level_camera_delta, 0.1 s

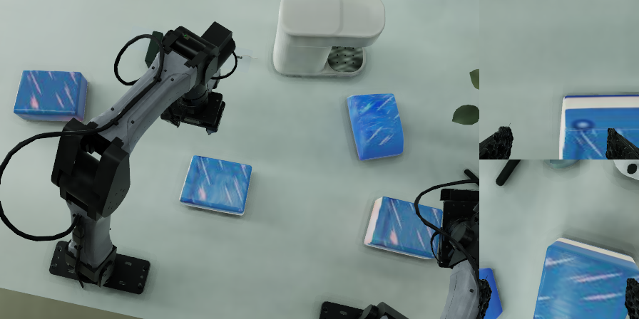R 404 945 89, 23 94 26, -2 28 -96, 94. L -92 967 288, -5 98 -20, 97 0 -24, 66. Camera 1072, 0 98 22, 100 0 0

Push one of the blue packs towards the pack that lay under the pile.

R499523488500504519501 L500500500500500500499
